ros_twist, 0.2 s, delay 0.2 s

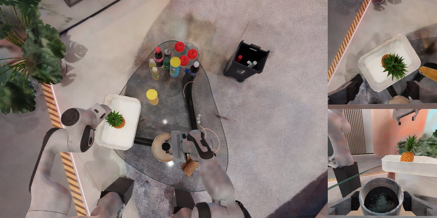R 441 -46 80, -24 92 -31, 97 25 -1, 61. L 506 336 319, 0 0 -100, 86 -51 0, 78. Camera 499 -32 1234, 16 5 -99, 19 -98 -2

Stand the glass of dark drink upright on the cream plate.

right_twist: {linear: {x: -0.009, y: 0.000, z: -0.025}, angular: {x: 0.00, y: 0.00, z: 0.00}}
right_gripper: {position: 0.057}
left_twist: {linear: {x: 0.000, y: 0.000, z: 0.000}, angular: {x: 0.00, y: 0.00, z: 0.00}}
left_gripper: {position: 0.078}
